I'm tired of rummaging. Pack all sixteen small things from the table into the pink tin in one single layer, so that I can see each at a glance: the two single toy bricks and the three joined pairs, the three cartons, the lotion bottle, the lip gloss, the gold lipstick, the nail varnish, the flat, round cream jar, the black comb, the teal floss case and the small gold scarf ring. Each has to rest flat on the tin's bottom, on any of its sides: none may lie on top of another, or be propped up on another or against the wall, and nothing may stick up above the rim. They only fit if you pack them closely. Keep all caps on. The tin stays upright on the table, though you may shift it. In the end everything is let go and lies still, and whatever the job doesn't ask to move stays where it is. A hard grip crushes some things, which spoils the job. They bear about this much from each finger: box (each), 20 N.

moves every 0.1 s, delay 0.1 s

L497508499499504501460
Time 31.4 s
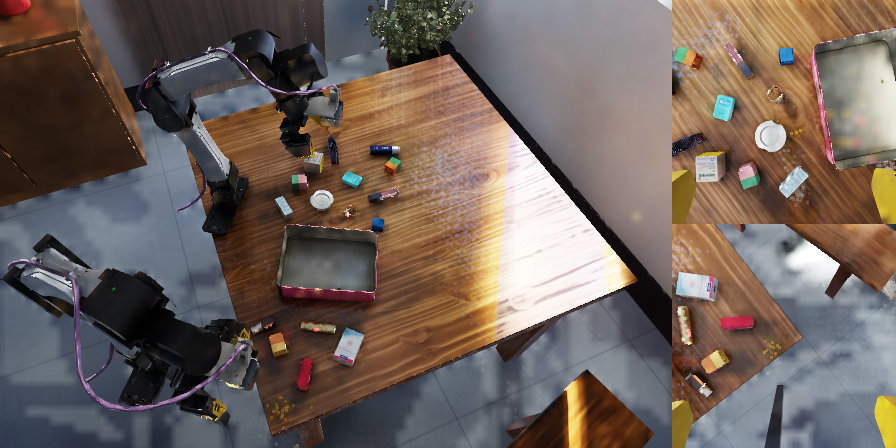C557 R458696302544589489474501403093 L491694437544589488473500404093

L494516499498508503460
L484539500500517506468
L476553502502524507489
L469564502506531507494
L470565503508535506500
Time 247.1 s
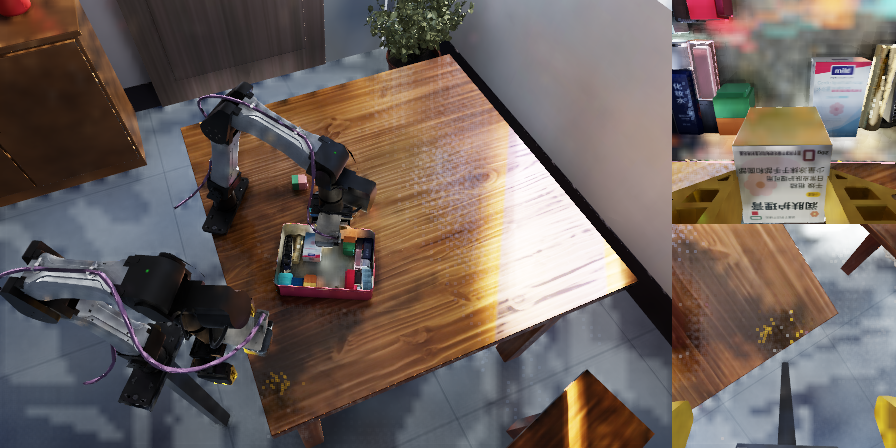C557 R457708319533594494482500402093 L497744408498600500400498508037

L509521498491500498500
L509521500492499498500
L508521501495499498500
L506523501496499499500
L505523501497499499500
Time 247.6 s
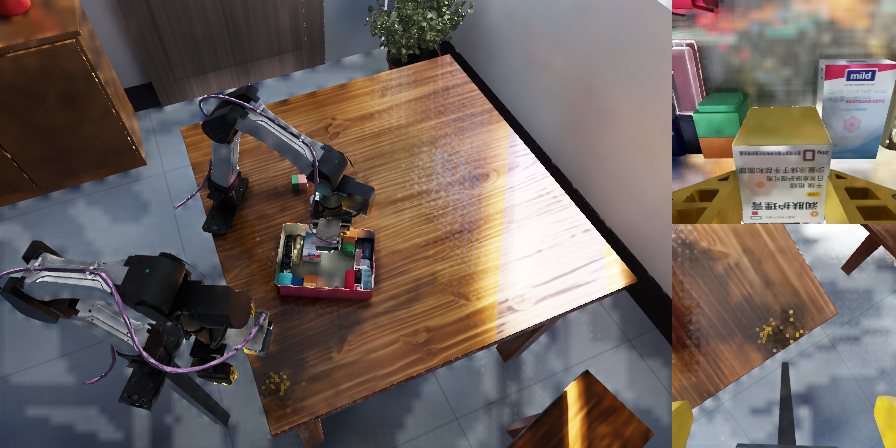C557 R457708319533594494482500402093 L498753409499600497400499509037

L505516500497499499500
L504511501497498500500
L503507501497498501500
L501505502497498501500
L500504501498498502500
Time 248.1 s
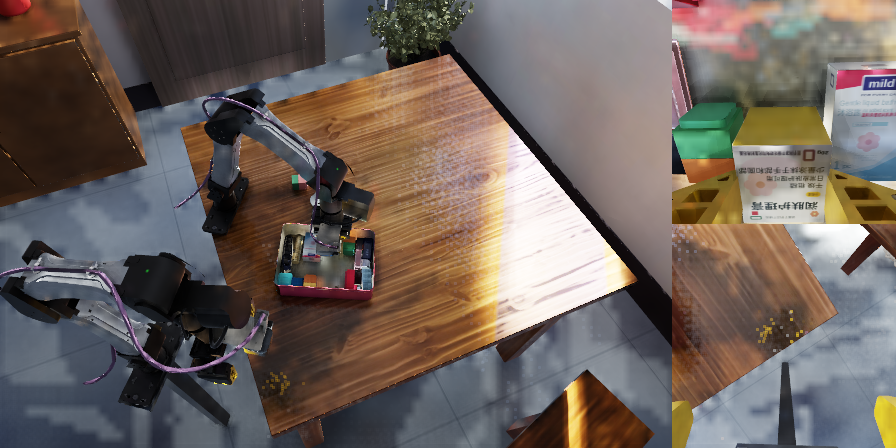C557 R457708319533594494482500402093 L498759409499600497400500509037

L496499498497499500500
L492494496496500499500
L490495497497499499500
L490494498497499500500
L489495499497498501500
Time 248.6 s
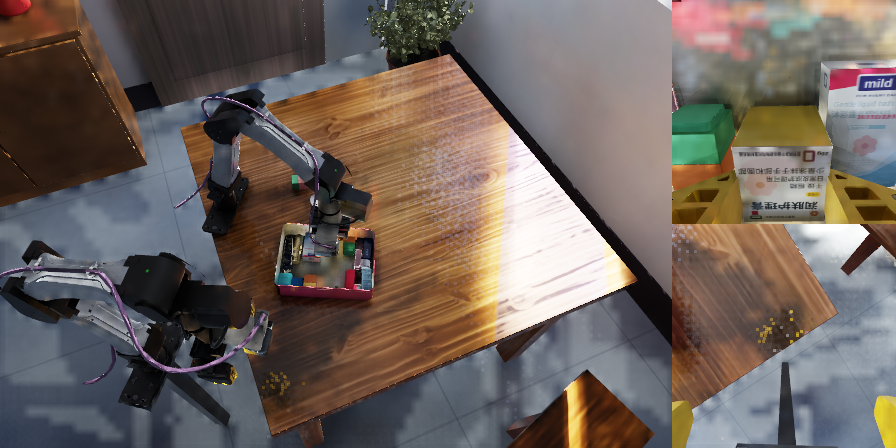C557 R457708319533594494482500402093 L497760410499600497400499510037

L490495499498498501500
L490495499498498501500
L490495499498498502500
L491495499498498502500
L491495499498498502500
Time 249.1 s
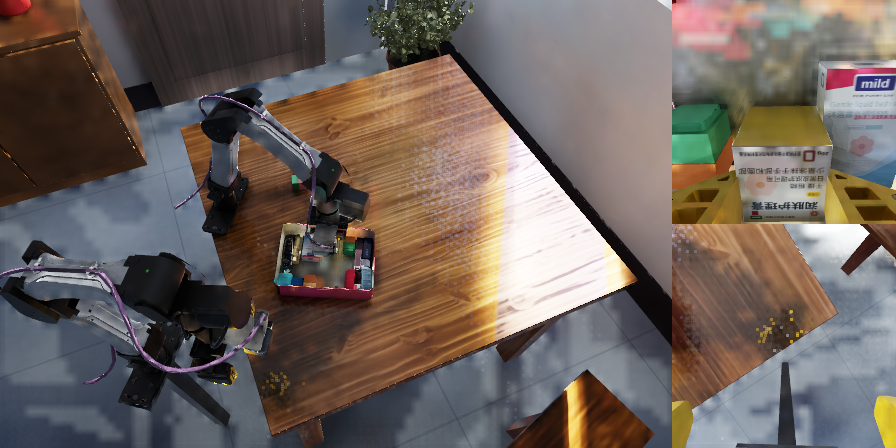C557 R457708319533594494482500402093 L496760410500600496400500510037

L492495499498498502500
L491495499498498502500
L493495499498498502500
L494496499498498502500
L496496499
L498496499
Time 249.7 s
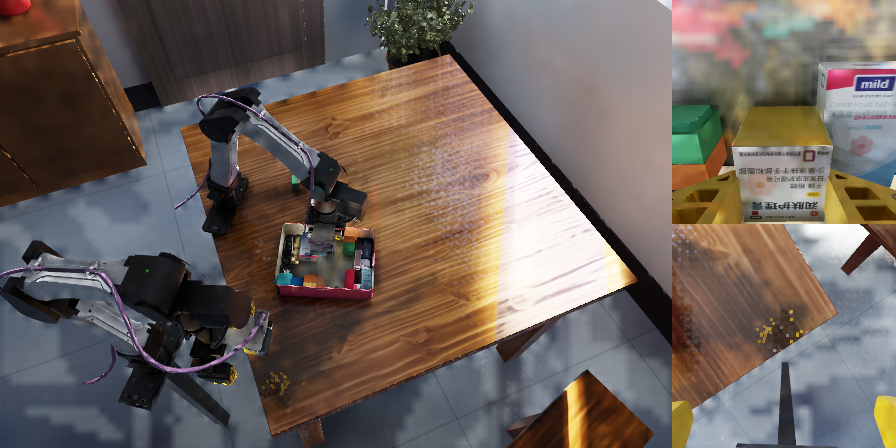C557 R457708319533594494482500402093 L494760410499600495400499509037

L499497500
hold
hold
L502499500
L502499500
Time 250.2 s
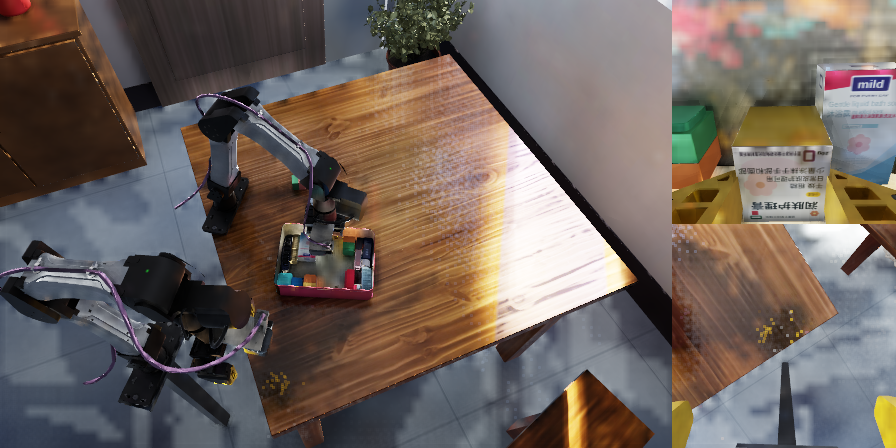C557 R457708319533594494482500402093 L493759410498600495400498508037

L502499500
L502499500
L502499499
L502499499
L502499500
L502499500
L502499500
L502499499
L502499499
L502499499
L502499500500500499513
L502499500500500499513
L502499500500500499508
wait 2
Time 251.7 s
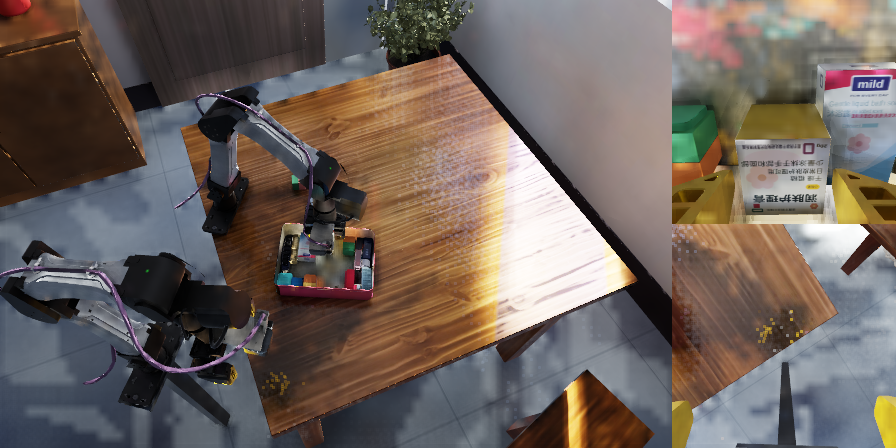C557 R457708319533594494482500402093 L493759410498600494400498508049

hold
L498493501501500501500
L495485502501500502500
L497475507501496502500
L499469511501491502500
L506477519501476502505
L513488528501461502505
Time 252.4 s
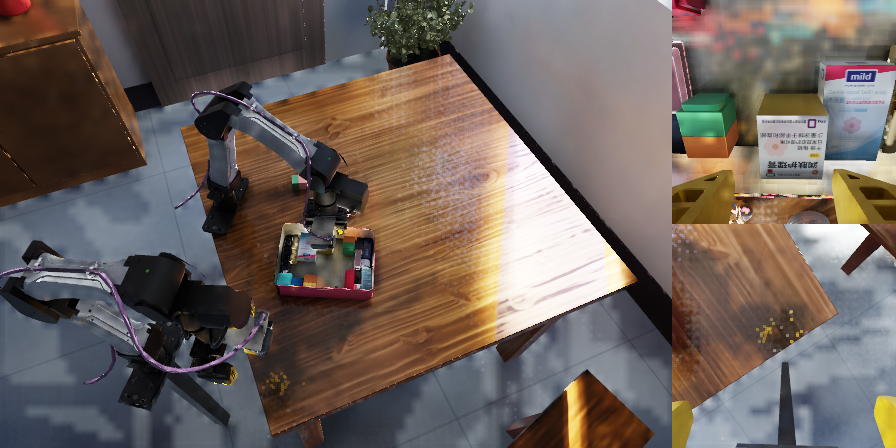C557 R457708319533594494482500402093 L495751410500600493400500504050

L516497537501448503500
L518500540501441503500
L520501540501437503500
L522502540501436503500
L523509540501438504500
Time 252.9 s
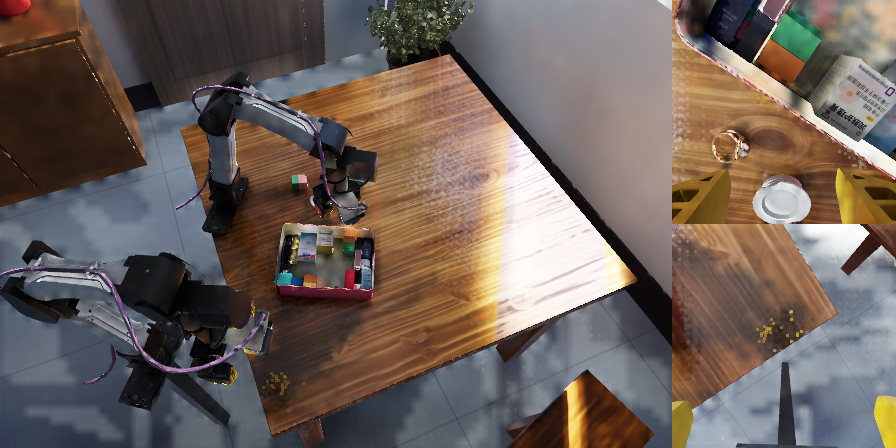C557 R457708319533594494482500402093 L503745423506600492417501444053

L524516540502440504500
L518528535502454505500
L513534530503467505500
L510530521503480503500
L508524514503489502500
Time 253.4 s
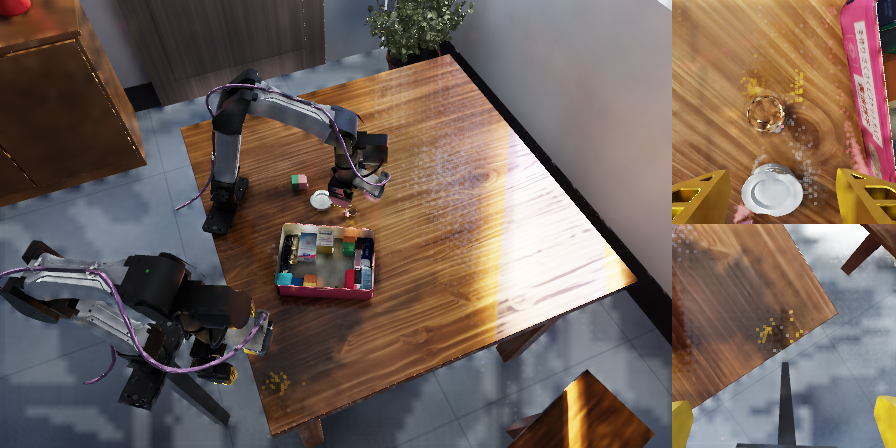C557 R457708319533594494482500402093 L509748435505600494462497407053

L507519509503494501500
L506518508503496501500
L505518508503497501500
L505518508503498501500
L504516507503498501500
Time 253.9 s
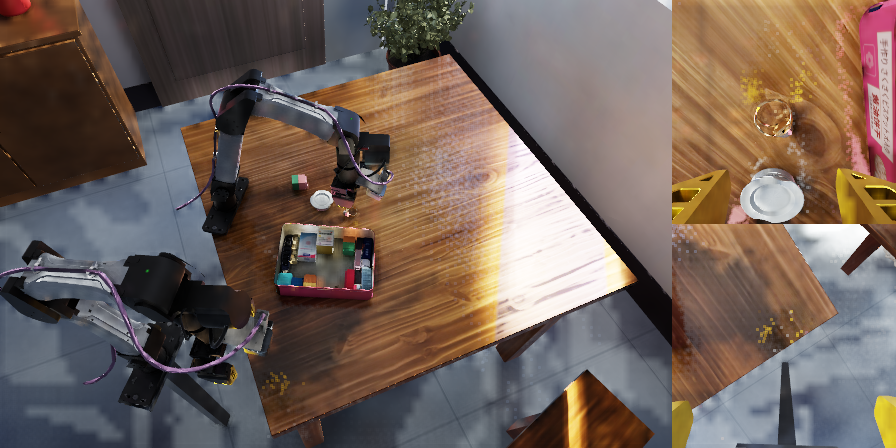C557 R457708319533594494482500402093 L510750436505600495468497405053

L501511505503499501500
L499505503
L499502501
hold
hold
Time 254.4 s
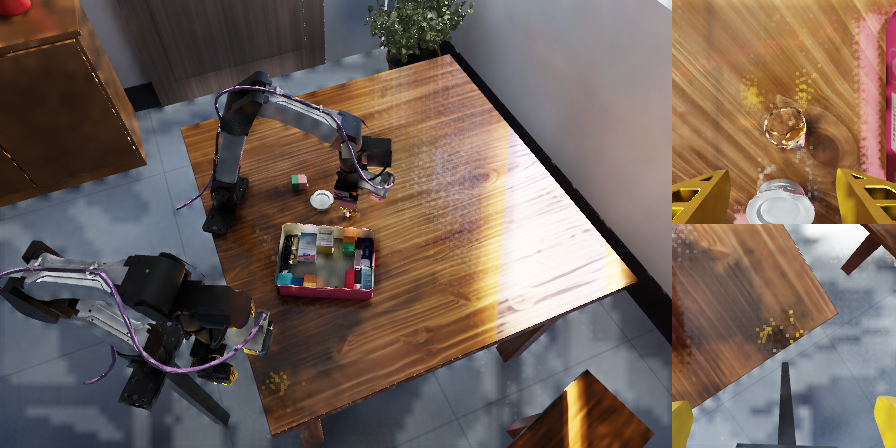C557 R457708319533594494482500402093 L511753438505600498469499405053

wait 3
L499500499499498500500
L499500498500495500500
L500500498500488500500
L501500497500483500500
L501502498500482499500
L502504498500483499500
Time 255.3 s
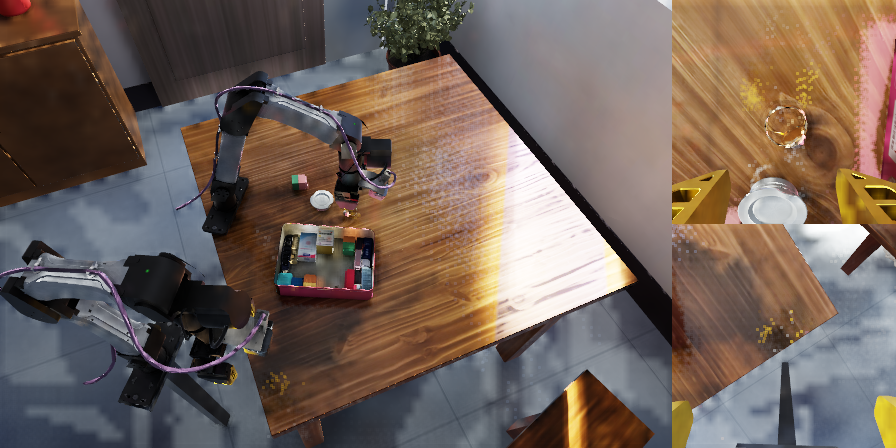C557 R457708319533594494482500402093 L510754438505600498481499402053

L502505498500484499500
L503505498500485499500
L504510497500486498500
L504515497500486498500
L505519497500486498500
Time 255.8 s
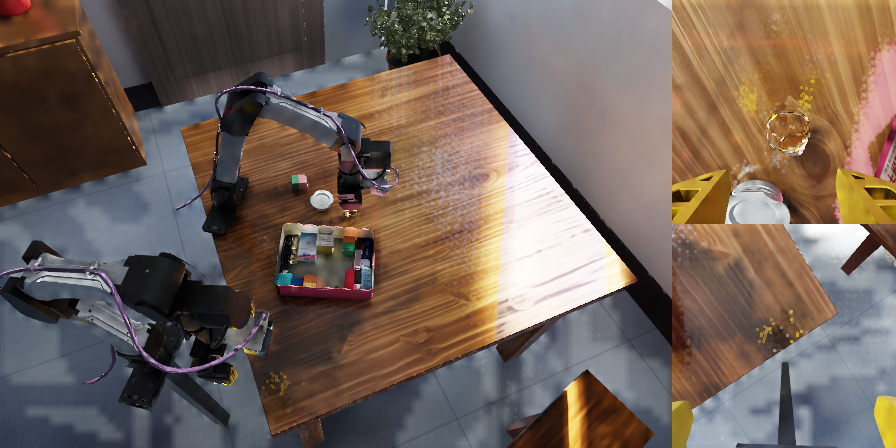C557 R457708319533594494482500402093 L510756438505600499500499400053

L506519497500486498500
L507518497500486497500
L507517497500487497500
L506514497500489497500
L506512497500491498500
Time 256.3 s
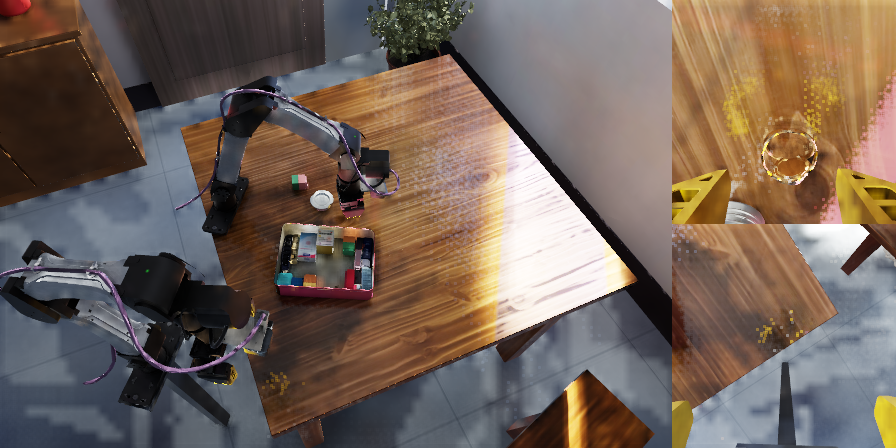C557 R457708319533594494482500402093 L510763438505600500518499402053

L505510497500492498500
L505509497501494498500
L501508497501494500500
L499508497501494501500
L498507498501495501500
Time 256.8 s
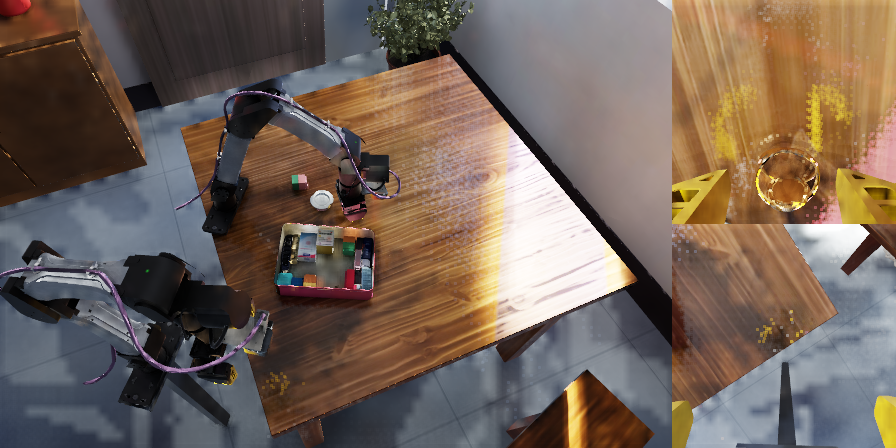C557 R457708319533594494482500402093 L510767438506600501527499404053

L499505498501496501500
L500502498
L501501498
L501500498
L501500497
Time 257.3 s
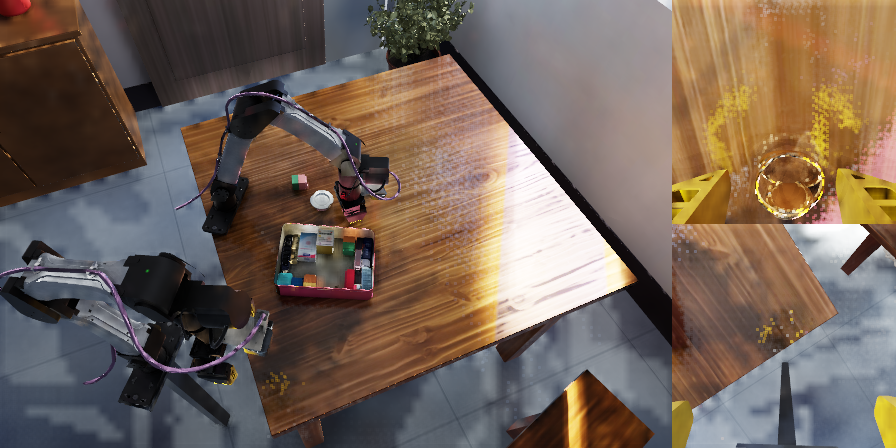C557 R457708319533594494482500402093 L510768438505600501532500405053

L501500498
hold
hold
hold
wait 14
L501499500499501499471
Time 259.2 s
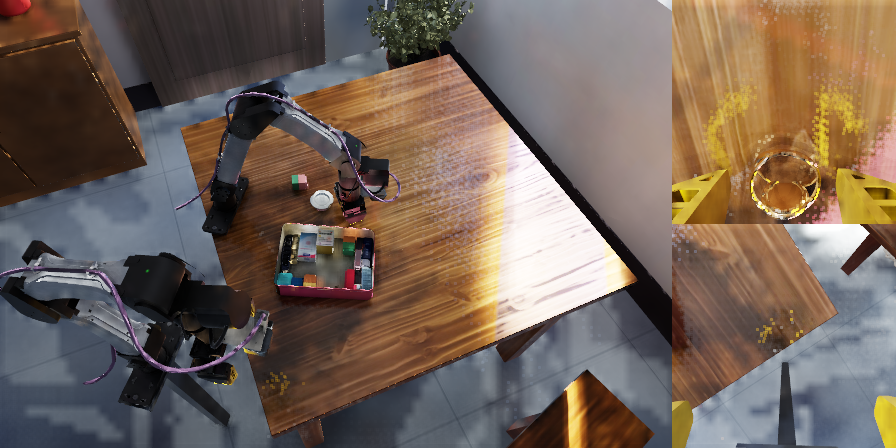C557 R457708319533594494482500402093 L510769438504600502532500405053

L501499500499501499471
L501500500500501500483
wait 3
L497491500500500501500
L492483500500500503500
L490461500500500504500
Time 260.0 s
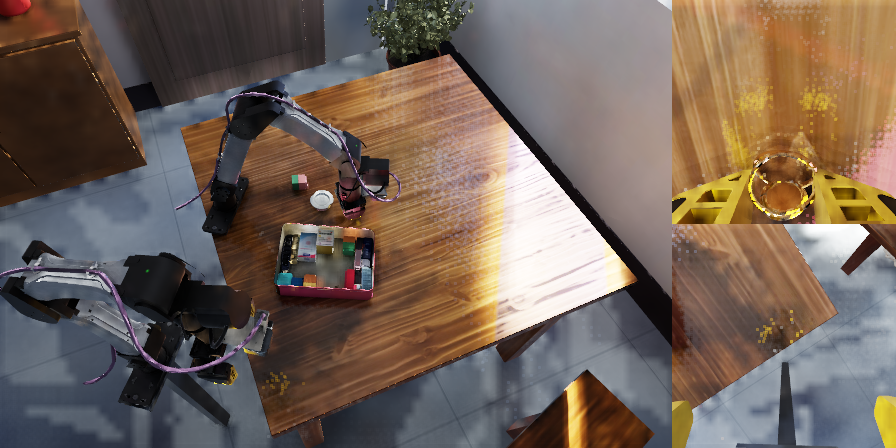C557 R457708319533594494482500402093 L510768438505600502532500405027

L484442501500500506500
L485431500500501504500
L486429499499502502500
L481449491499511502500
L476469484499521503500
